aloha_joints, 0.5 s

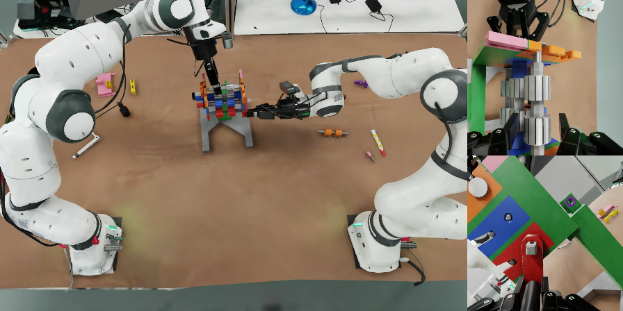R joints -20 36 47 -128 92 121 -116, 411 -60 199, -11 99 -1, 75 8 -66, 23. L joints -22 30 -20 -75 -24 86 44, 431 53 326, -55 -29 -78, -80 -7 59, 47. Camera -177 3 1172, 39 0 -92, -1 -100 0
[-0.376, 0.528, -0.342, -1.303, -0.415, 1.503, 0.774, 0.55, -0.348, 0.637, 0.822, -2.236, 1.597, 2.106, -2.025, 0.28]

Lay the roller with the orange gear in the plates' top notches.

[-0.376, 0.528, -0.342, -1.303, -0.415, 1.503, 0.774, 0.56, -0.330, 0.675, 0.805, -2.190, 1.577, 2.131, -2.356, 0.00]
